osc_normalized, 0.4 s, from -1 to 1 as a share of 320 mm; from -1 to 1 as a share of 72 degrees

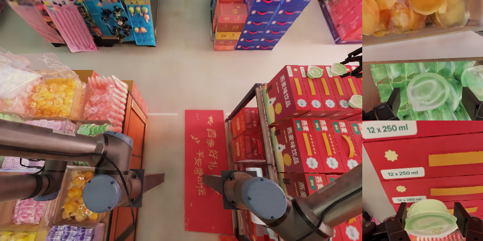R 543 -751 389, 4 50 -86, -100 8 0, 60. L 150 618 110, 0 0 -100, 13 99 0, 77. Camera 74 -6 1017, 32 2 -95, 2 -100 -2

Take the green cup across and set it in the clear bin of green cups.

[0.172, 0.271, 0.025, -0.031, 0.012, 0.012, -0.05, 0.000, 0.000, 0.000, 0.000, 0.000, 0.000, -0.76]
